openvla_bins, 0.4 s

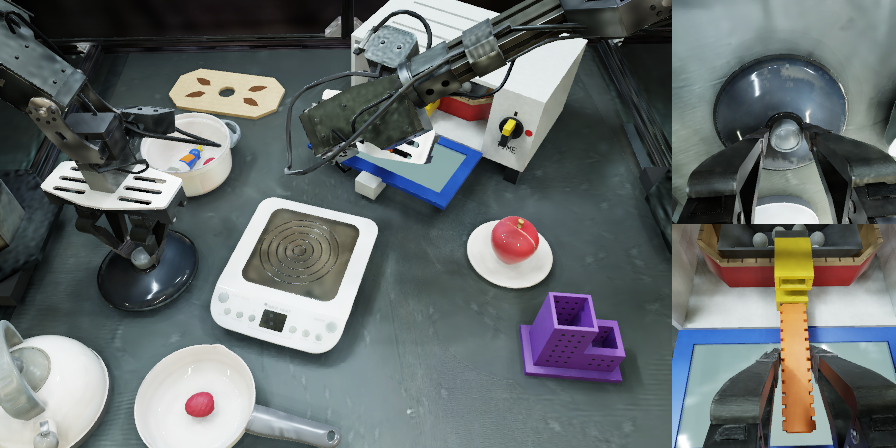R 90 -127 751, 47 -18 86, 83 41 -37, 21. L -225 34 654, 10 65 75, 95 15 -26, 26. Camera 559, -2 -63 -77

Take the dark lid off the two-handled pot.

127 126 125 131 130 127 0 128 128 127 129 128 128 182
